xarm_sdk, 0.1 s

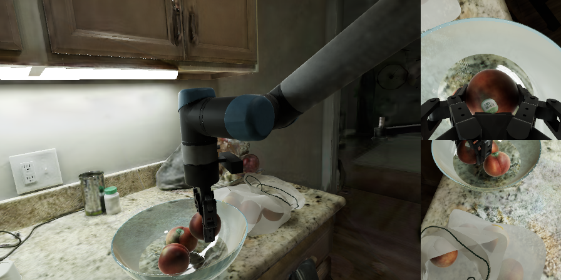R 589 3 96, 0 0 -100, -71 70 0, 64. Camera 311 388 380, 54 -82 -18, -84 -53 -6
arm.set_servo_cartesian([588.6, 2.9, 95.8, -179.9, 0.1, -134.5])
arm.set_gripper_position(645)

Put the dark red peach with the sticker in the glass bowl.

arm.set_servo_cartesian([588.5, 1.9, 77.9, -180.2, 0.0, -134.5])
arm.set_gripper_position(640)
